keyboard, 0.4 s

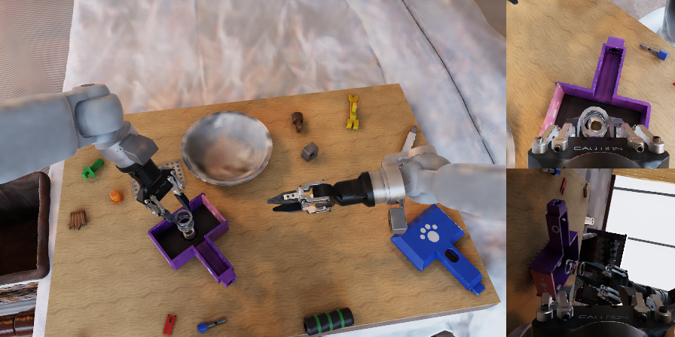R 44 723 365, -97 25 -6, -23 -95 -19, 58. L -152 792 373, 40 88 -25, -58 3 -82, 37. Camera 977, 0 85 53, 100 0 0

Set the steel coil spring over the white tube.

L> d3 f11 s5 k2 q1 x16
